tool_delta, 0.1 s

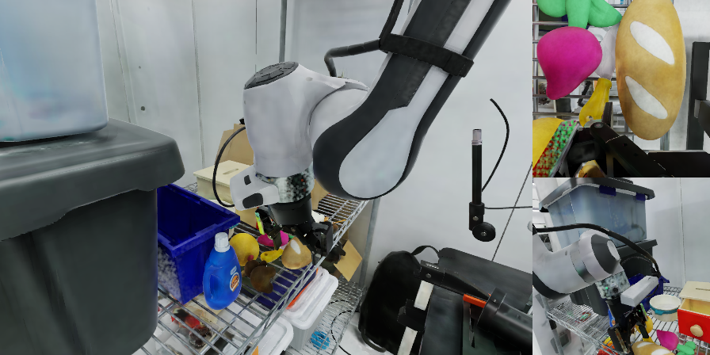R 67 324 433, 18 95 26, 84 -1 -54, 77. Camera 364, 1 36 93, 100 -2 0

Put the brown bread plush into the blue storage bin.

R495499508500501502501
